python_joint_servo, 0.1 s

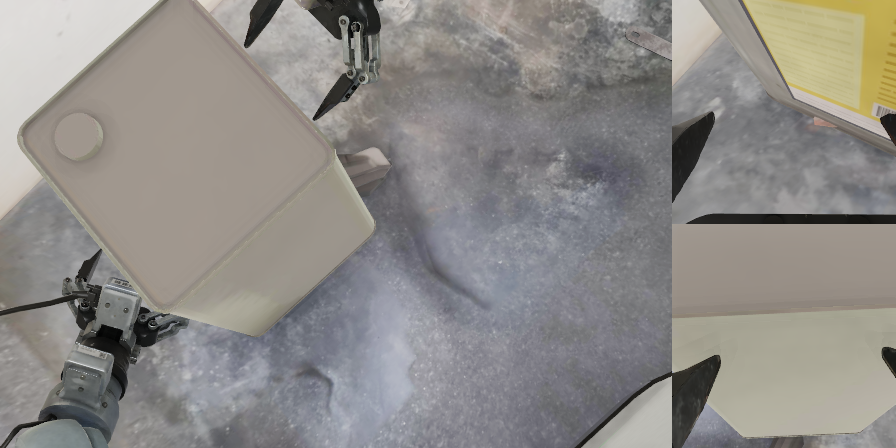R joints -3 47 -42 85 31 -21 -56, 495 -12 342, 1 71 -71, 100 1 2, 101. L joints 51 -63 -10 -50 -2 -19 39, 533 189 74, 58 -64 -50, -79 -58 -17, 101. Camera 155 203 1102, 24 -21 -95, -64 -76 0
right.servo_j([-0.054, 0.823, -0.734, 1.482, 0.544, -0.363, -0.976])
right.gripper.move(0.101)
left.servo_j([0.888, -1.099, -0.169, -0.879, -0.037, -0.340, 0.687])
left.gripper.move(0.101)

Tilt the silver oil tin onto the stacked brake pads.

right.servo_j([-0.065, 0.815, -0.736, 1.479, 0.543, -0.348, -0.978])
left.servo_j([0.891, -1.102, -0.168, -0.883, -0.039, -0.344, 0.690])
